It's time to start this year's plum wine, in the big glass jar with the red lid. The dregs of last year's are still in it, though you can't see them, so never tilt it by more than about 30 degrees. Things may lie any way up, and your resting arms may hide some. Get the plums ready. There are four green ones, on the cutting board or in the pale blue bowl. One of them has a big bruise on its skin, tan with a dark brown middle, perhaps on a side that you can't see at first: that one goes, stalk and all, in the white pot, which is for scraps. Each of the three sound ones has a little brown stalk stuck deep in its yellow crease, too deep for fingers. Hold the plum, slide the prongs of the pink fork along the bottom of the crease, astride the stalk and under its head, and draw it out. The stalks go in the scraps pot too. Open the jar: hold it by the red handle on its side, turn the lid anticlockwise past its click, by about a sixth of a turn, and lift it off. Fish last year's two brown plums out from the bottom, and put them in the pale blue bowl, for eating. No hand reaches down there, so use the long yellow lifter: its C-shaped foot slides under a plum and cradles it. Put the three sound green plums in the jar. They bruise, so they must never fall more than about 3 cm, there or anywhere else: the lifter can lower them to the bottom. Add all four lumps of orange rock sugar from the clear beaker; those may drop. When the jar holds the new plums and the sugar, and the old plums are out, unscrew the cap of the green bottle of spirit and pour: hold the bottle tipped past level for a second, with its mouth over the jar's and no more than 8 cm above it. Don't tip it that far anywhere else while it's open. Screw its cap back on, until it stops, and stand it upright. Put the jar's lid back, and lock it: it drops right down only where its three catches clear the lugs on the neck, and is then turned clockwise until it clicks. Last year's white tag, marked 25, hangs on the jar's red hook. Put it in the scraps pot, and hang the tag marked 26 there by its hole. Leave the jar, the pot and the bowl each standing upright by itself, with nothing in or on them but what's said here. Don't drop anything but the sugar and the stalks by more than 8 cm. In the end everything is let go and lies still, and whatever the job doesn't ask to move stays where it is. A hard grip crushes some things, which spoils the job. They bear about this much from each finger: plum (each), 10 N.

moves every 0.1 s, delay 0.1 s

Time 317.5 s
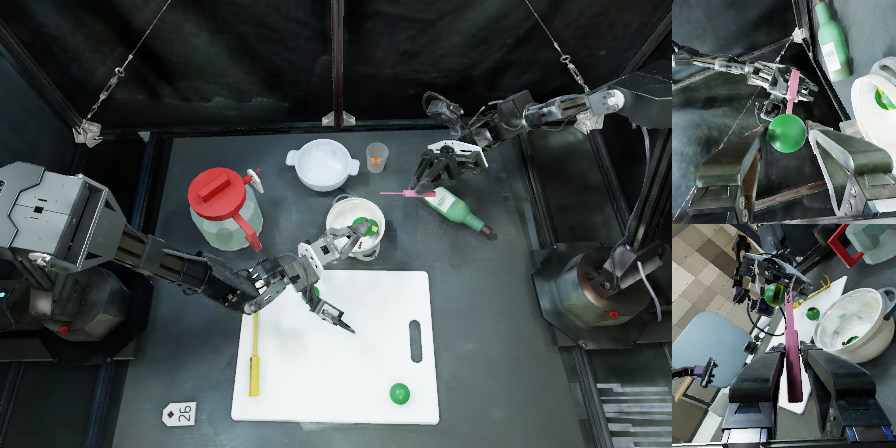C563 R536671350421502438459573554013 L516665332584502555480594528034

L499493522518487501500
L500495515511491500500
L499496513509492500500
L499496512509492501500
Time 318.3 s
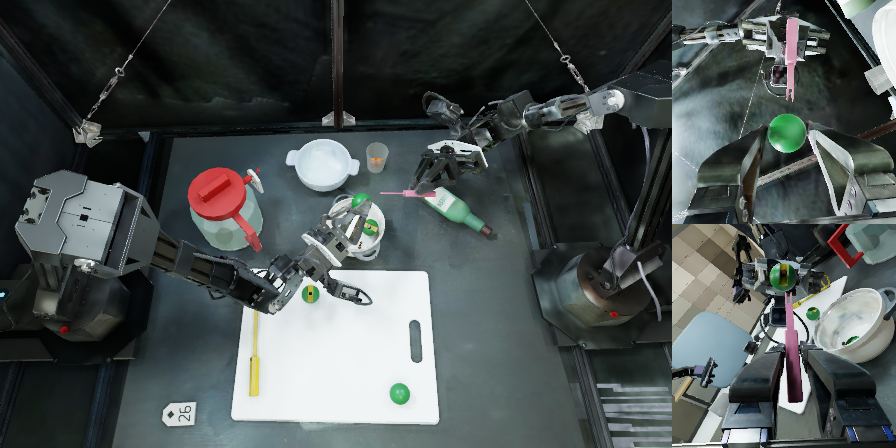C563 R536671350421502438459573554013 L516661342571487569467581549034

L499496510507494501500
L499496510507493500500
L500497508506494500500
L500498505503496500500
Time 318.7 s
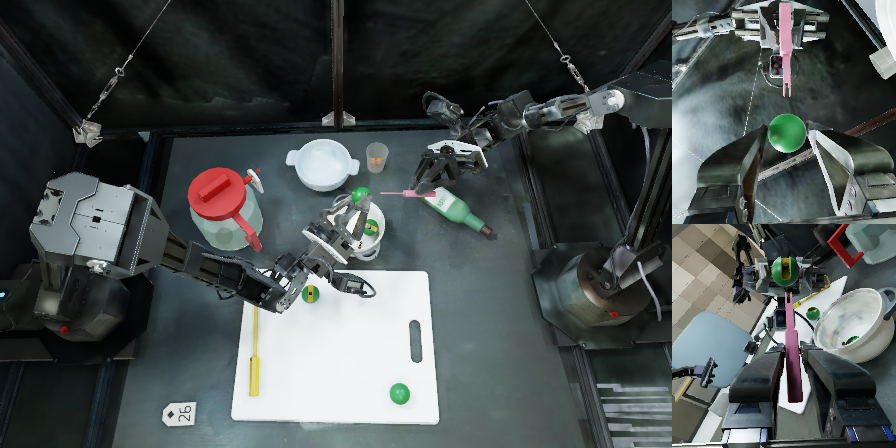C563 R536671350421502438459573554013 L516660345566482573462576553034

L499499503
hold
hold
hold
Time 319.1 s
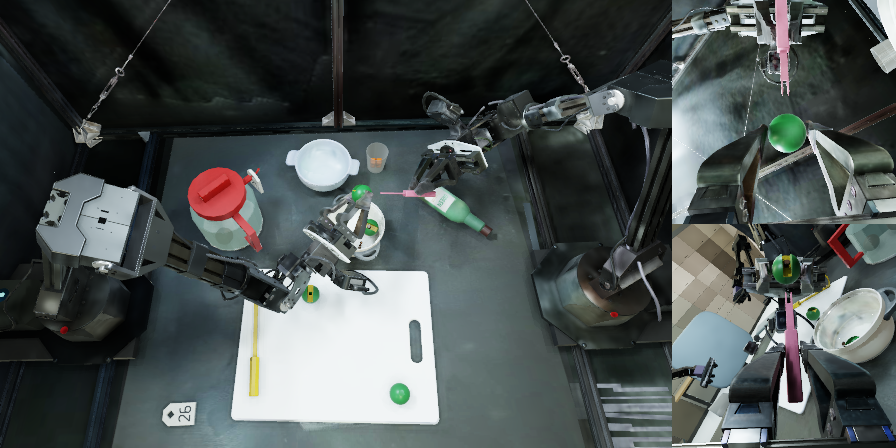C563 R536671350421502438459573554013 L516660346564481574460575554034

R498498503502498500490
R496497504503496500490
R494496506505495501490
R494496506505496501490
R493497504503497500490
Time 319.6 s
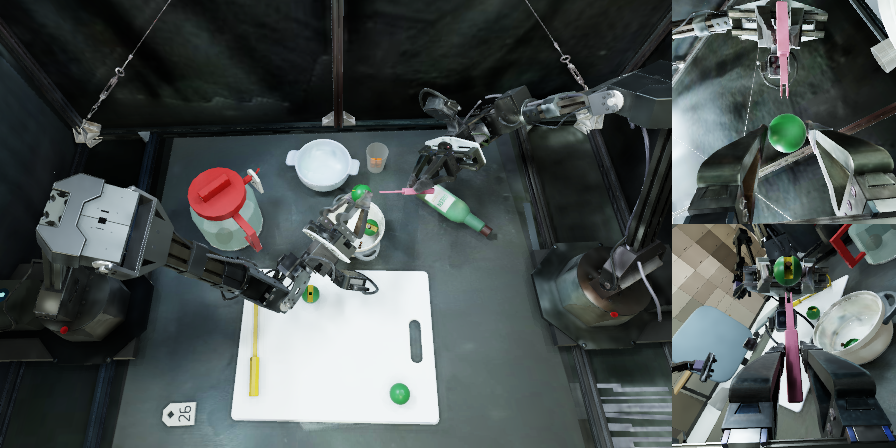C563 R535670351424503435457571555013 L516660346564481574460574554034

R492497502
R492498501
R495499502
R496499503
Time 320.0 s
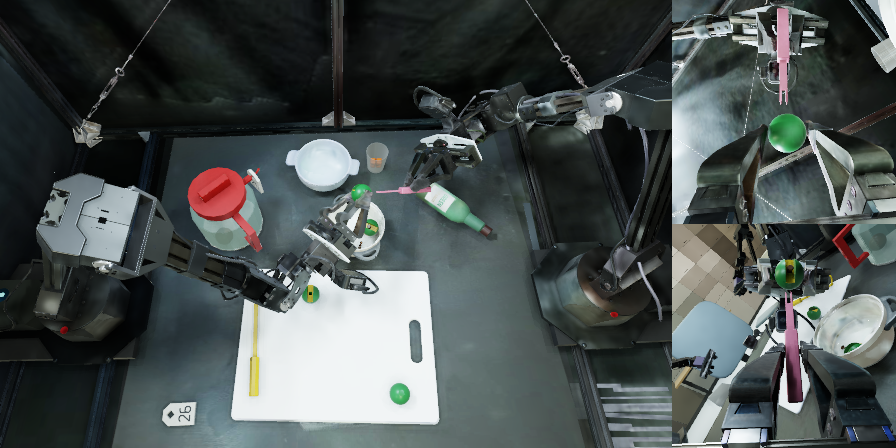C563 R533669351425504434456571555013 L516660346564480574460575554034

R497499504
R497499504
R497499504
R498500502
hold
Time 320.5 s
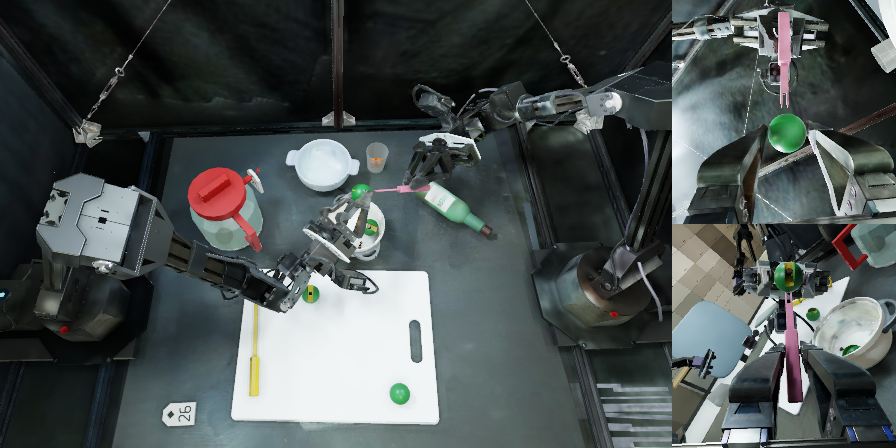C563 R533669352425505434456570555013 L516660346564480574461575554034

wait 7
R498499500
R495499499500501501490
R494498499
R494498498
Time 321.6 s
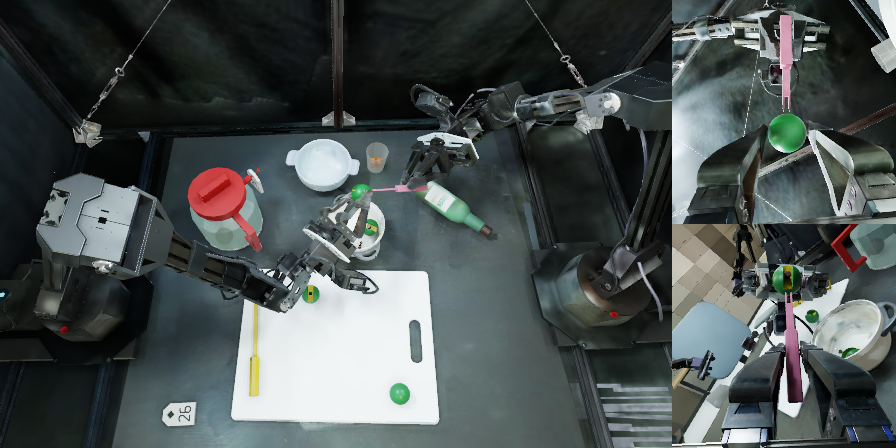C563 R531668352425504434455570555013 L516660346564480574461575554034

R495498498
R495497499
R495497499
R496498499
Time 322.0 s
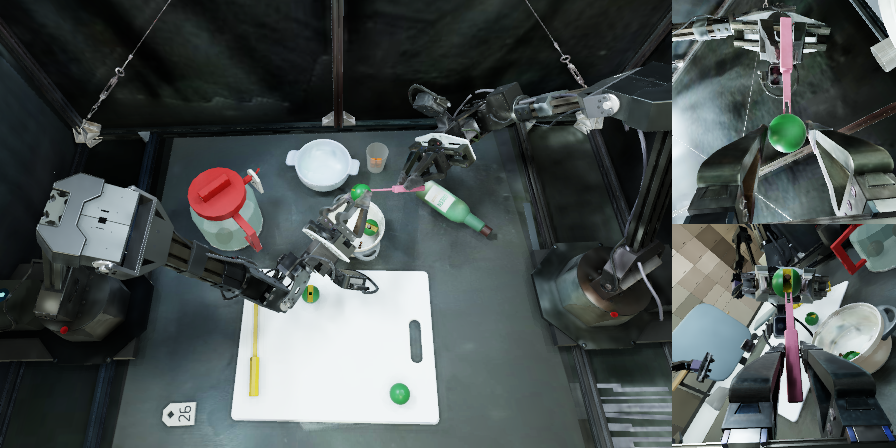C563 R530668352424504435456570556013 L516660347564480575460575553034

R496498498
R496498498
R496498498
R496498498
R497497498
R497497498
R497497498 L501499498
R497497498 L501500498
R497497497
R497497497
R497497498
R500499499
R502499499500499501490
R502499499
R503500500
R500499499
R498498499
R496498499
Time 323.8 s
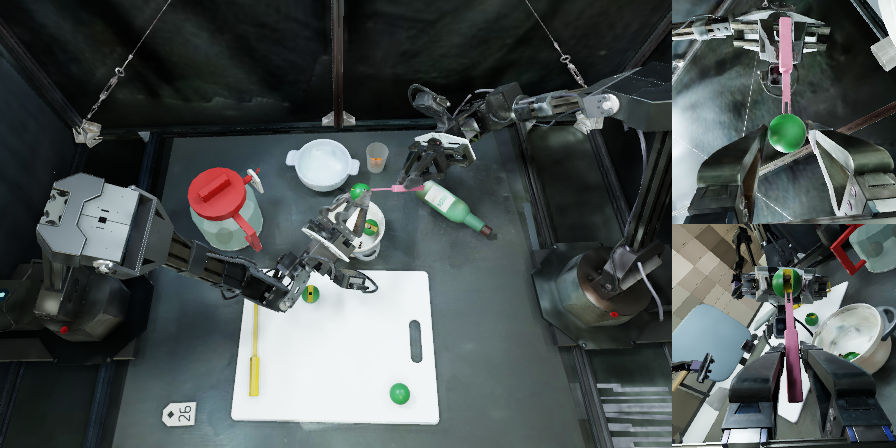C563 R530668352424504435456570556013 L516660347564480574460575554034

R496498498
hold
R503501503 L499499502
R504501503
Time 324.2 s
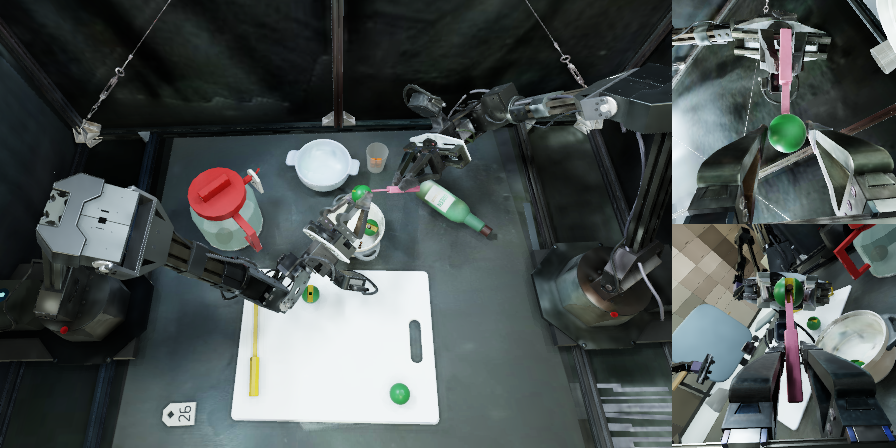C563 R528667350425503434454570555013 L516660346564481574460575554034

R504501503
R503501502
R503501502
R503501502
R502500501
hold
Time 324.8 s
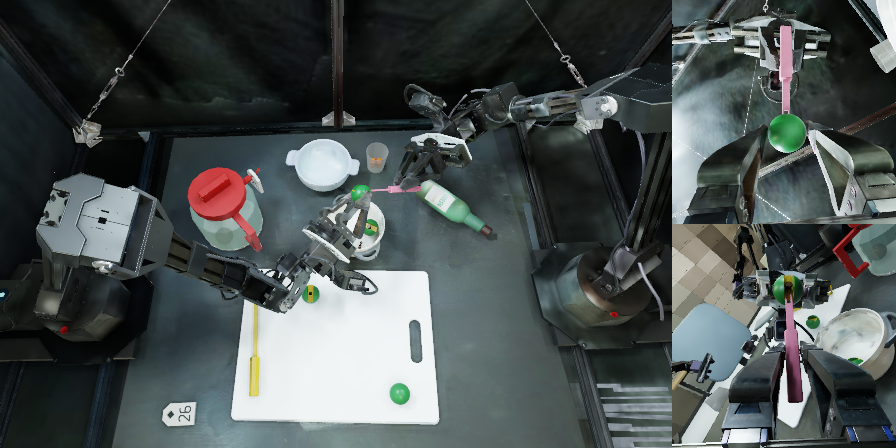C563 R528667351425504434455570555013 L516660346564481574460575554034

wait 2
R499499499
R498498499
R497499499
R496498499
R495497500
R495497499
R494497498
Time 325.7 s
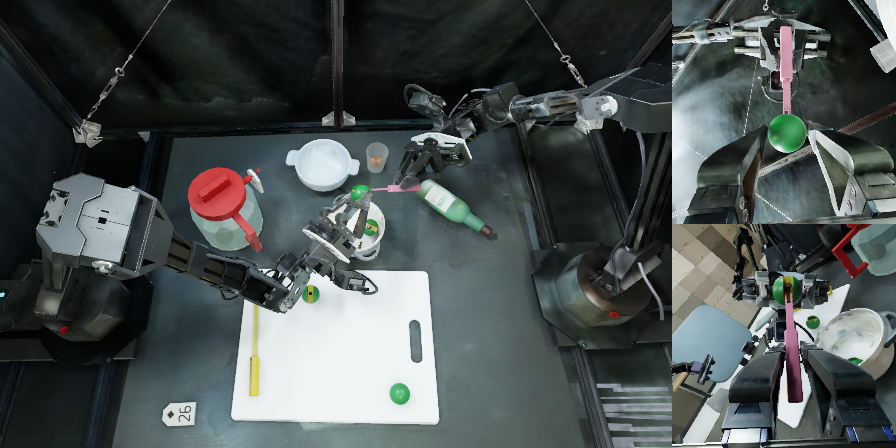C563 R528667351425504434455571555013 L516660346564481574460575554034

R493496498
R492495498
R491494498
R489494497
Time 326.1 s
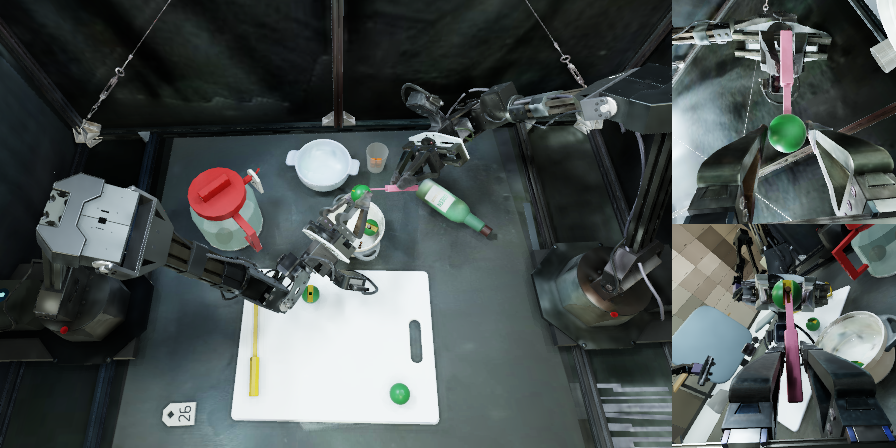C563 R527667351425504434456571555013 L516660346564481574460575554034

R488493497
R491494498
R495495499
R497494502
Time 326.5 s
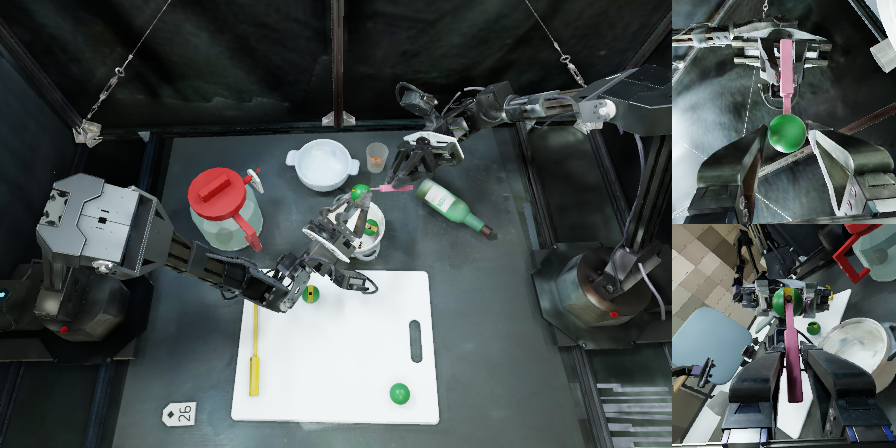C563 R524666350425504434455571555013 L516660346564481574460575553034

R499492506
R500491509
R501491509
R502492509
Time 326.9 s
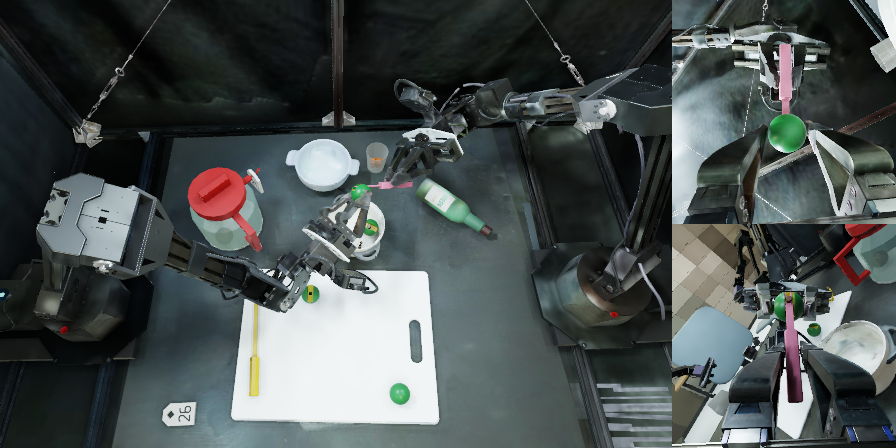C563 R524664352425504434455571554013 L516660347564481574460575553034

R503495507
R504496506
R506497506
R506498506
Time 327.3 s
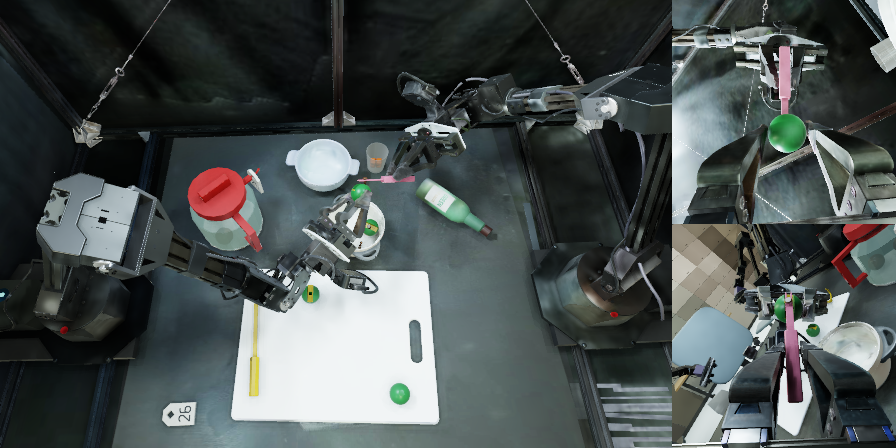C563 R525663354425504434455571555013 L516660347564481574460575553034

R504498504
R501498502
R500498501
R499498501
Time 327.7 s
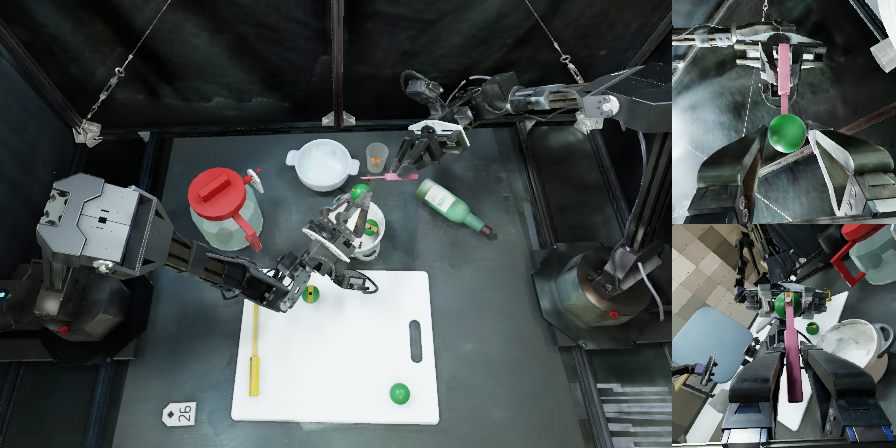C563 R527663355425504434455571555013 L516660346564481574460575553034

R499498502
R499498502
R499498501
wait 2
L487498497499501500500
L474497494498502500500
R501498501505500494490 L471497488492505499500
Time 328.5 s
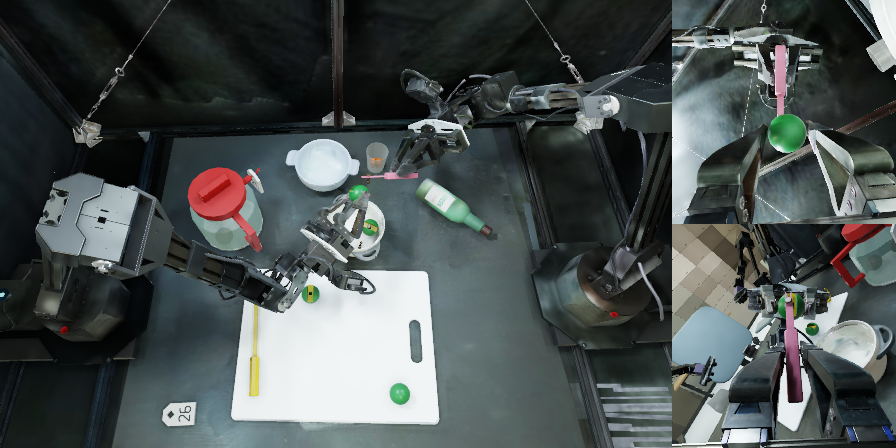C563 R527663355425504434455570555013 L514661346564482574460575553034

R502497501510499488490 L475497482487508498500
R502497500514498485490 L484502479483511499500
R501499499514498484490 L491506479482511500500
R500501498514497484490 L494508480481510500500
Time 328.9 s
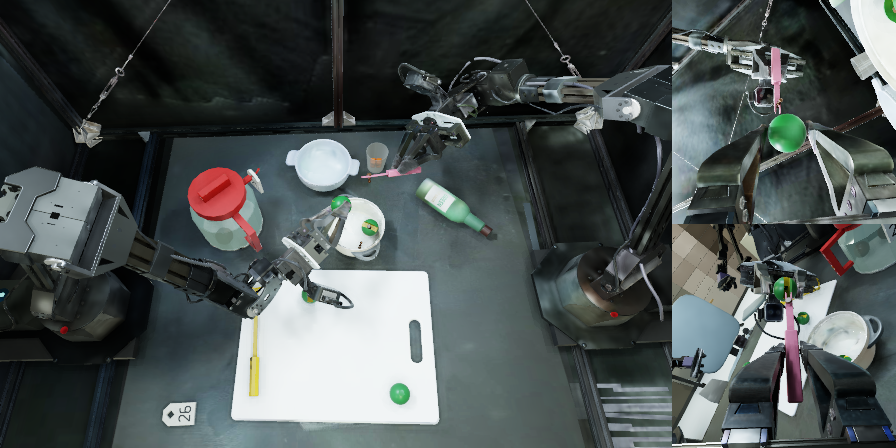C563 R528662356427521435464569563013 L507662340571492570467584544034

R499503496515497484490 L495509479480510500500
R498504495515497484490 L496509479480510501500
R498506495515497484490 L496509479480509501500
R497507494515497484490 L496510479479508501500
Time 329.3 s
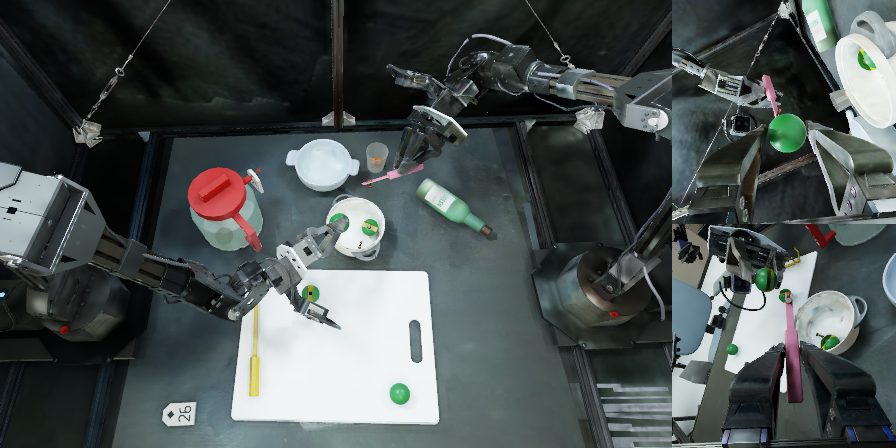C563 R528662356435546439476563574013 L507665332579507561472593525034

R497508495515497484490 L496510478479508501500
R496509495515497484490 L495511478479507502500
R495510494515497484490 L495511477479507502500
R494511494515497484490 L496511477478506502500
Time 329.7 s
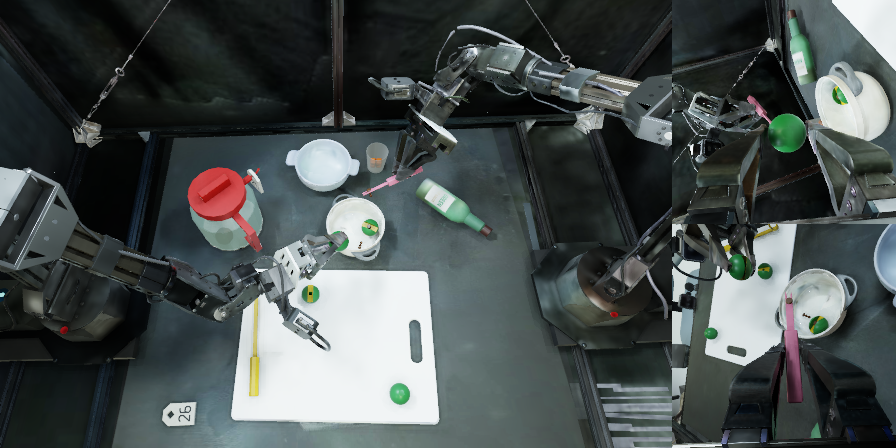C563 R529664355448568448486553583013 L506668325584522550474596503034

R494512493515497484490 L496511478478505503500
R493512493515497484490 L495511477479505504500
R493512493516497484490 L495511477479505504500
R492513493516497485490 L495512477478504505500
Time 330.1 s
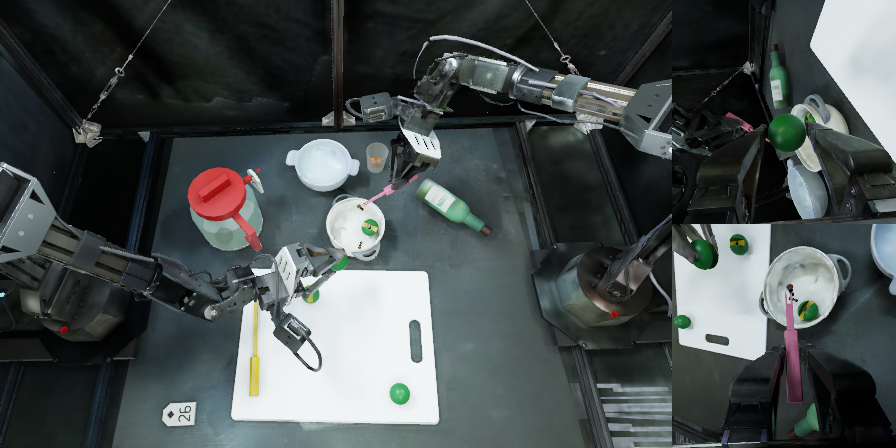C563 R528668353464584460493540591013 L506672317586535537471593478034

R491513493515497485490 L495512477479503506500
R491514493515497484490 L495512477479502506500
R491516493515497483490 L497510476478502506500
R491516492515496483490 L498509475478502507500
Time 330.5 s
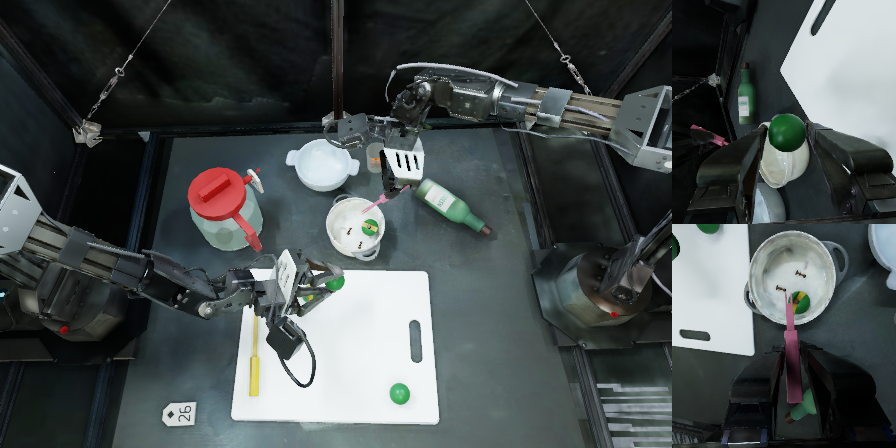C563 R526670350482595476498524597013 L504677309584549523465582455034

R490515492515496483490 L499507476479501507500
R490515493515496483490 L500506477479500507500
R490514493515497483490 L500507478479499508500
R493510496510498489490 L501506478480499509500
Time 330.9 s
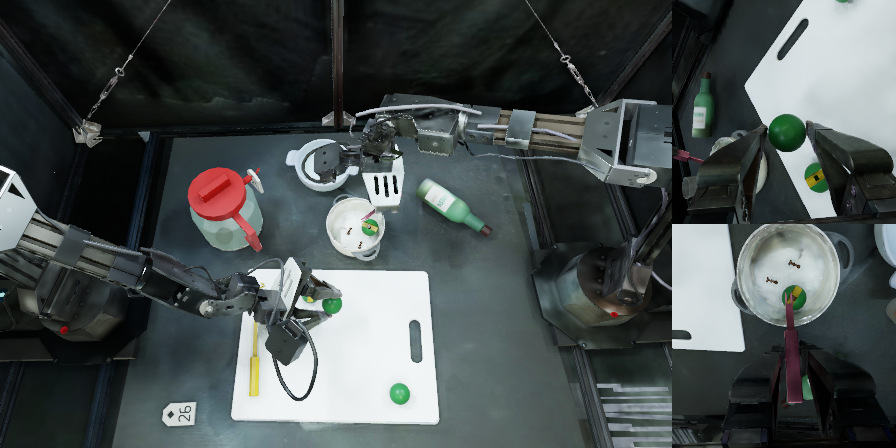C563 R523674348502600493498507600013 L503681299579560508458564435034

R496506498505498495490 L500507479481499509500
R498504501 L500508478481498510500
R498504503 L500510478481498512500
R498504502 L500512479482498513500
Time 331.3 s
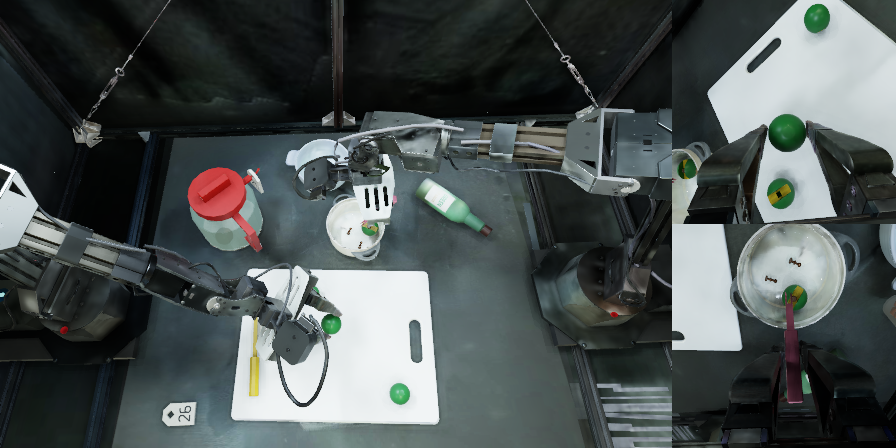C563 R522675346508600499496501600013 L503683291572569493453541422034

R498504502 L499512479482497514500
R500491502499500502490 L500512479483497515500
R501477503496500504490 L499513478484498515500
R505479504490499510490 L500517484488499512500
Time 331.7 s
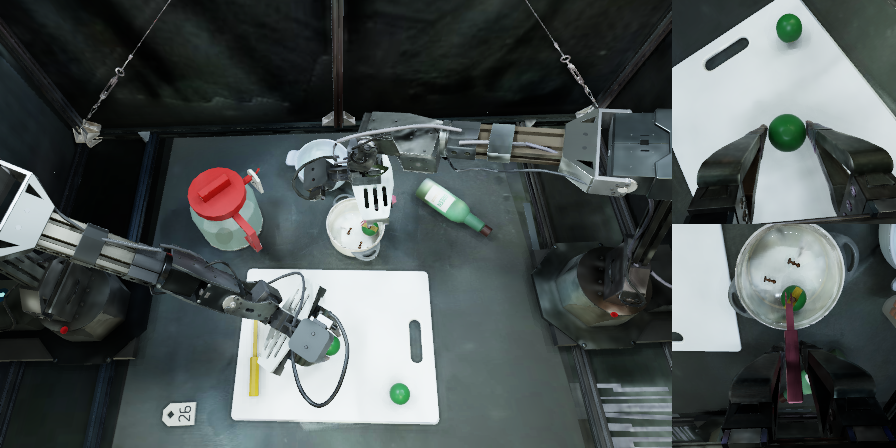C563 R522674346508600498496502600013 L502688283561577479452514413034

R508486507487499515490 L501521489492499509500
R510496509485500517490 L502521495495499504500
R512504507484500516490 L503522499
R511506505483500516490 L503514501
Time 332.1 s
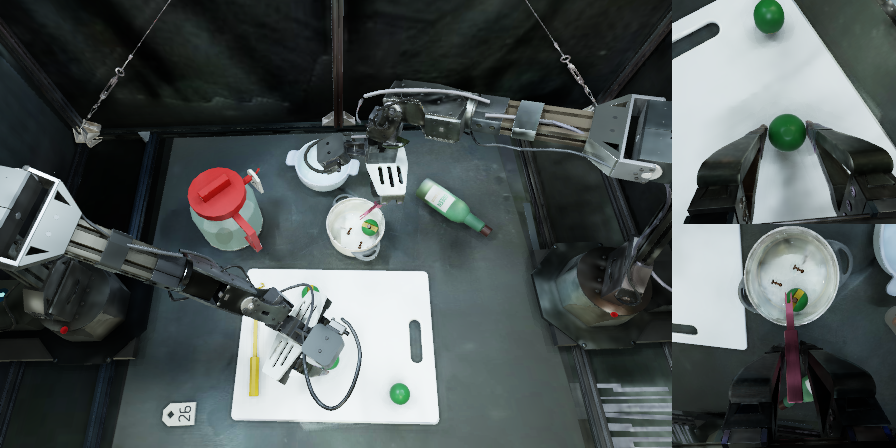C563 R524671349492598483493517598013 L502695279554579471451502413034

R511505503483500517490 L501508502499498501500
R511506503483500517490 L499504503499499501514
R511505504483500517490 L499503502500499501514
R511505503482500516490 L499503502500499501509
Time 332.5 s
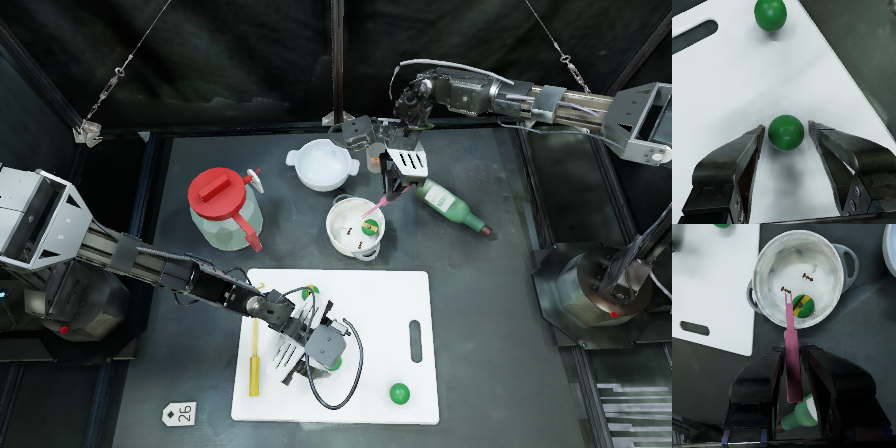C563 R527674352474589463486534593013 L503696279554579471452501412043

R510505503482500516490 L499503502
R511508502482500516490 L493493504
R511509502481500516490 L488482508
R511510502481500515490 L490472506502498497500
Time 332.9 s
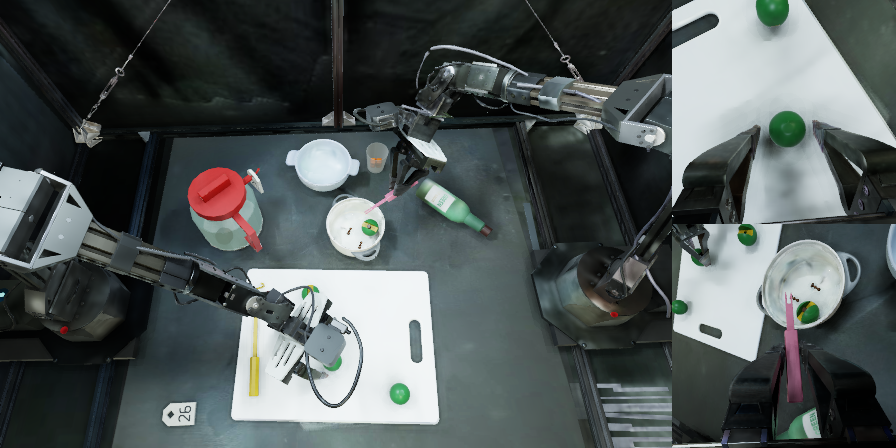C563 R529675354458574447476547585013 L502696280553580472453500412047

R511509502480499515490 L496468504504497493500
R511508501481499516490 L509473494505496489500
R511507502481499516490 L519479485505495487500
R511507502481500516490 L529486478502495485500
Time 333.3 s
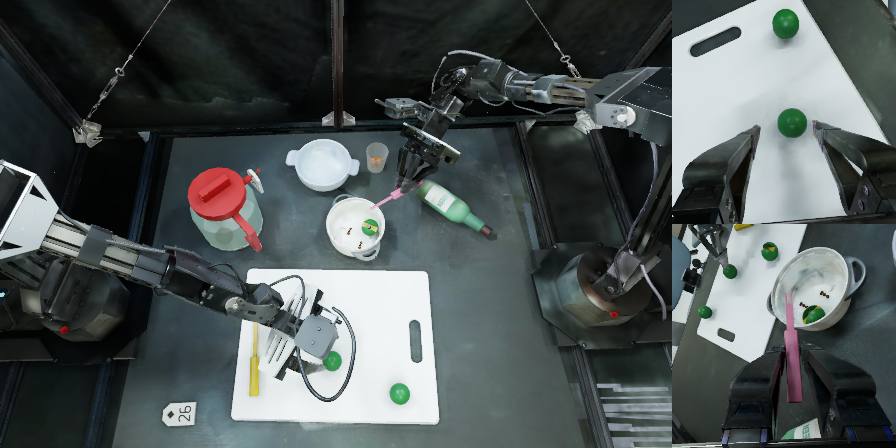C563 R532678356447553433465558574013 L502688281560577478460506409047

R510505502482500515490 L535490476500496485500
R508503500486500511490 L529494481499498488500
R507503500488499510490 L524497485497498491500
R504501499492500507490 L517498489497500493500
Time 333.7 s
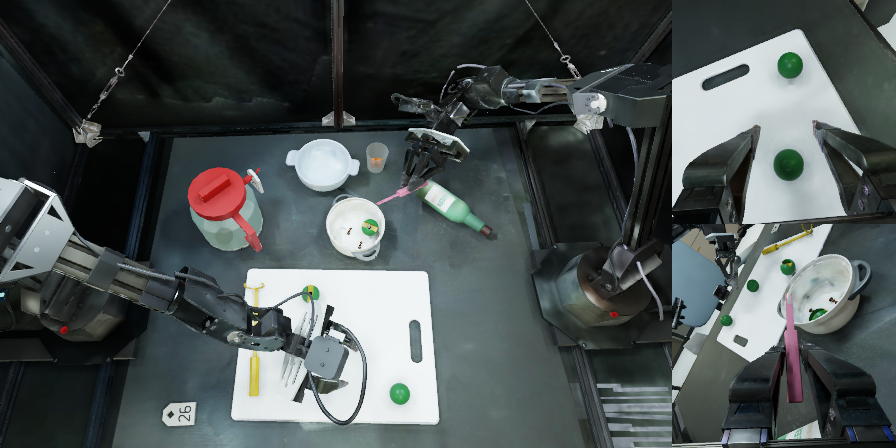C563 R535680357441532425455564562013 L511687276571568483468511406047

R504501501492500507490 L519499488497501492500
R504500502492500508490 L519499486497502492500
R504500503492500509490 L519499486496502492500
R503499502495500506490 L516500487495502494500
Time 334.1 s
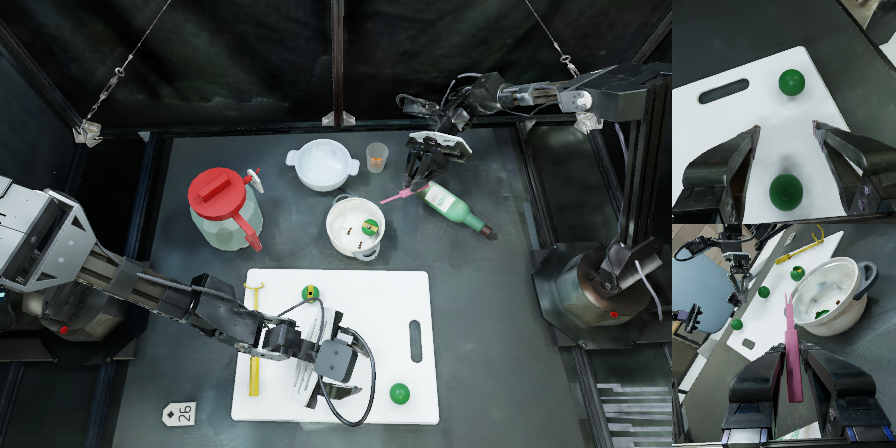C563 R536681358440520423450566556013 L516688274576563482470508405047

R501498501498500504490 L513500489495501495500
R500498499 L511500491496501495500
R500498499 L510498493496501495500
R501498499 L509499492495501496500
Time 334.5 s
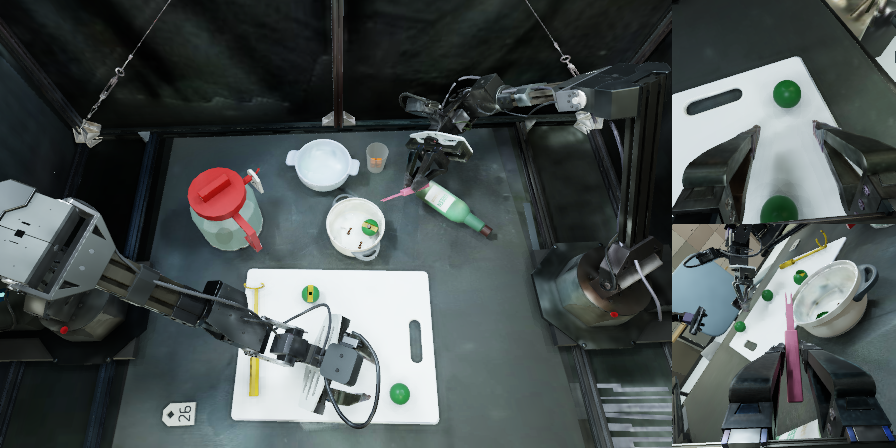C563 R536681358440517422448566555013 L519690271578559478470504405047

L510499493495501496500
L510498495496501496500
L508495496498500497500
L506494497
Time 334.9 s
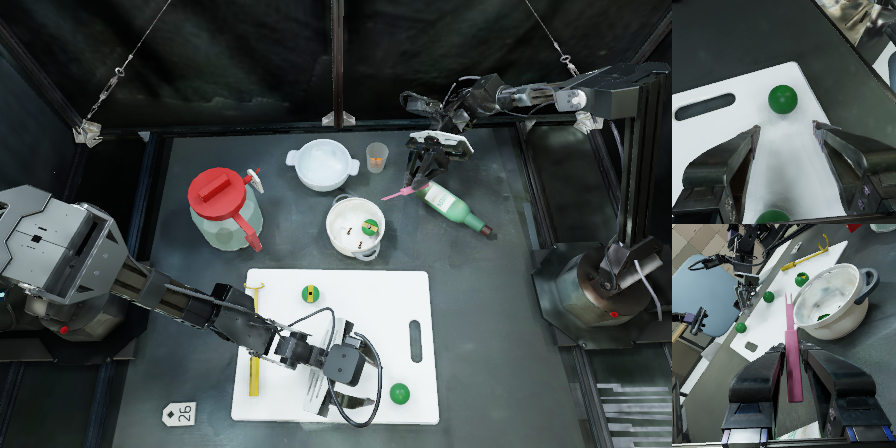C563 R536680358439516422447565554013 L521692269579556475470501405047

L504494498
L504494497
L503495497
L503495497
L503495497
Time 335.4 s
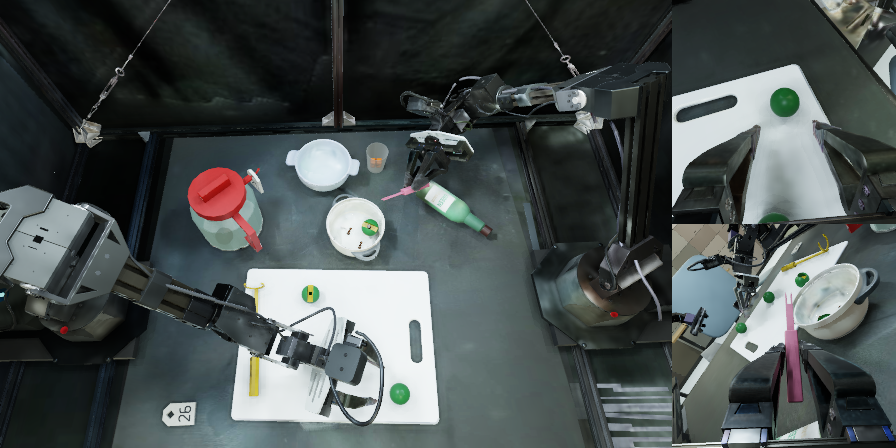C563 R536680358439515422447565554013 L522691270580555476471500404047

L502496497
L501498499
L501498499
hold
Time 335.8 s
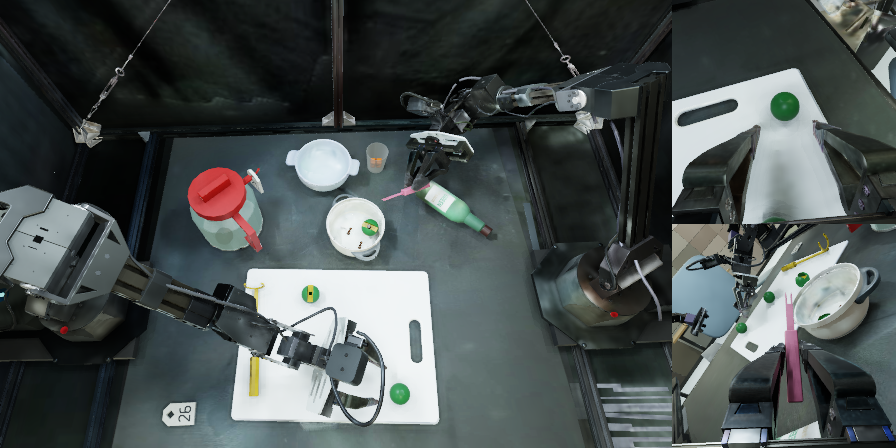C563 R536680358439515422447565554013 L523690269580554476471501404047

hold
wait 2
R499499496498501500490 L507505497
R500498492496502501490 L514510494
R495496492497501501490 L518514493
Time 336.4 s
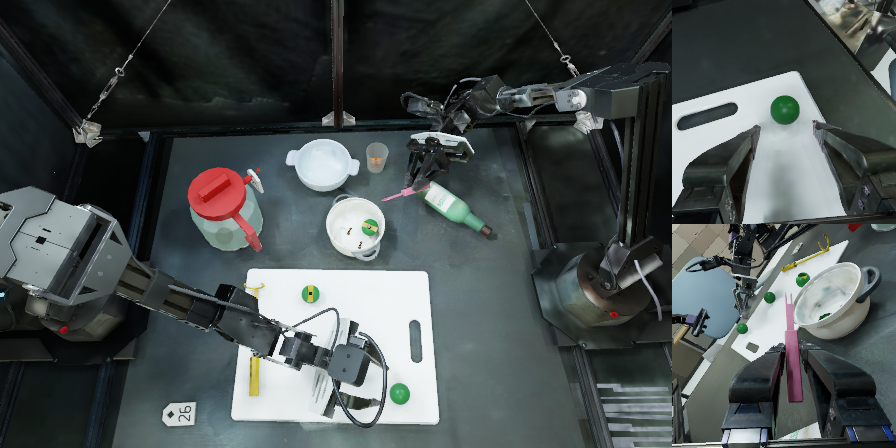C563 R537681357439514422448566553013 L524691269581554475470501404047

R490494493 L517515493
R491494495 L517514493
R493495495 L516514493
R496495498 L510508496
